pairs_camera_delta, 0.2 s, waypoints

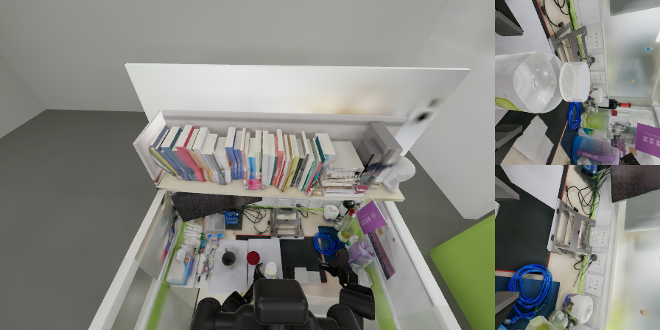R 430 498 1051, -19 -15 97, 97 -15 16, 107. L 140 615 1126, 66 -33 68, 74 48 -48, 107. Camera 1322, -1 -70 -71

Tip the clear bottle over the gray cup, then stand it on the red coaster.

L: position x=+4 y=-2 z=+5 rotation rx=-0.1 ry=-0.1 rz=+0.0
